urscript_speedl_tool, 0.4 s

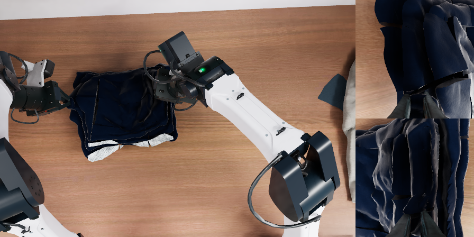R -44 757 364, -43 86 27, 89 45 -2, 9. L -300 795 355, 46 84 29, 87 -49 5, 13. Camera 910, -1 93 36, 100 1 0

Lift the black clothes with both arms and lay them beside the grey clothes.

speedl(in_tool([0.059, -0.072, -0.176, 0.00, 0.00, -0.01]), a=5) # right
rq_move(255) # right
speedl(in_tool([0.061, 0.110, -0.168, 0.01, -0.01, 0.02]), a=5) # left
rq_move(255) # left
